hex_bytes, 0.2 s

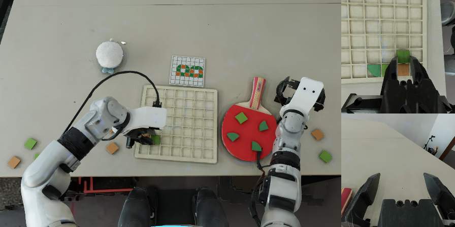R 376 622 340, 47 17 86, 88 -14 -46, 84. L -50 657 193, 54 83 -12, -5 -11 -99, 24. Camera 678, 0 93 38, 100 0 0

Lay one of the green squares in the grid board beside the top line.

8008008008008008000008307E38177DB80180EDDA
